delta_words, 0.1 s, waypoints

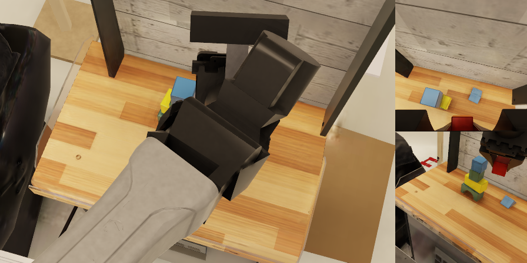R 36 609 257, 3 73 68, 100 1 -5, 26. Camera 753, 0 93 36, 100 0 0

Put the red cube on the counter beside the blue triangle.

R right 12 down 31 near 5 tipaway 1 ccw 3 tipright 1 close 5
